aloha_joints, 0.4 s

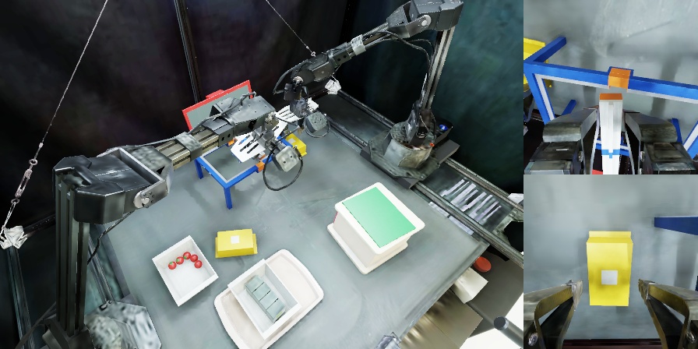R joints -48 10 25 1 54 -136, 263 -227 58, -1 0 -100, 2 100 0, 63. L joints 16 30 -18 18 65 91, 204 -41 146, 33 -17 -93, -11 97 -22, 19. Camera -246 265 681, 53 -38 -76, -59 -81 0
[0.271, 0.519, -0.322, 0.307, 1.128, 1.581, 0.31, -0.832, 0.181, 0.442, 0.017, 0.947, -2.379, 1.00]

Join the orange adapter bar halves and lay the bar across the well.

[0.299, 0.551, -0.322, 0.306, 1.096, 1.630, 0.00, -0.835, 0.170, 0.442, 0.015, 0.951, -2.382, 1.00]
